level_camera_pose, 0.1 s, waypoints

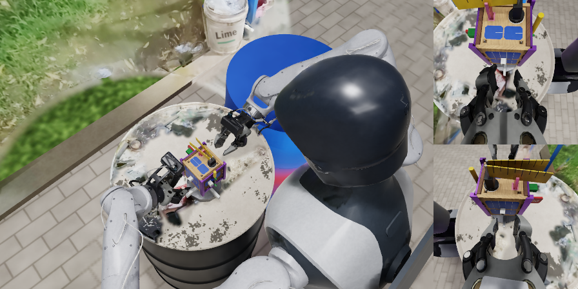R 18 1043 611, -64 49 -59, -69 -1 72, 33. L -103 1042 482, 56 62 55, 70 0 -71, 33. Camera 1192, 0 86 52, 100 0 0
R505761403436549441431499572033 L474761371556562555570500429033

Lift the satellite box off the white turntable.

R503764398435549442434500575034 L476764375559562552566500425032
